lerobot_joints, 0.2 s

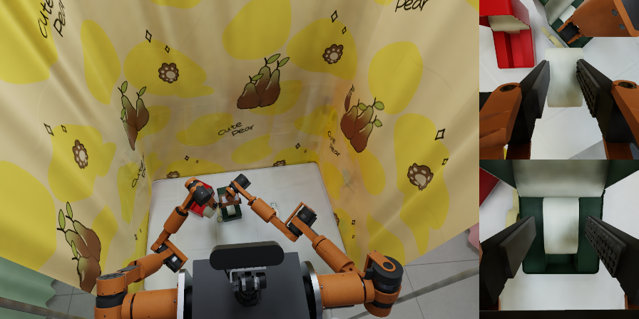R joints 154 -112 -134 -30 22 78 32, 545 48 67, 27 5 -96, 16 -99 0, 52. L joints -117 -101 135 -107 -11 121 -19, 476 135 224, 18 -12 -98, -55 -83 0, 29. Camera -137 13 1481, 57 -2 -82, -8 -100 -3
{"right_j1.pos": 154.1, "right_j2.pos": -112.4, "right_j3.pos": -134.5, "right_j4.pos": -29.9, "right_j5.pos": 22.1, "right_j6.pos": 77.8, "right_j7.pos": 32.3, "right_grip.pos": 72, "left_j1.pos": -116.9, "left_j2.pos": -100.7, "left_j3.pos": 134.8, "left_j4.pos": -107.2, "left_j5.pos": -10.9, "left_j6.pos": 121.0, "left_j7.pos": -19.4, "left_grip.pos": 39}

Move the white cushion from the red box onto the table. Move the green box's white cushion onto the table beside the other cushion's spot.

{"right_j1.pos": 154.1, "right_j2.pos": -112.4, "right_j3.pos": -134.5, "right_j4.pos": -29.4, "right_j5.pos": 22.2, "right_j6.pos": 77.2, "right_j7.pos": 32.0, "right_grip.pos": 73, "left_j1.pos": -116.8, "left_j2.pos": -100.4, "left_j3.pos": 134.8, "left_j4.pos": -106.9, "left_j5.pos": -10.6, "left_j6.pos": 121.0, "left_j7.pos": -19.4, "left_grip.pos": 22}
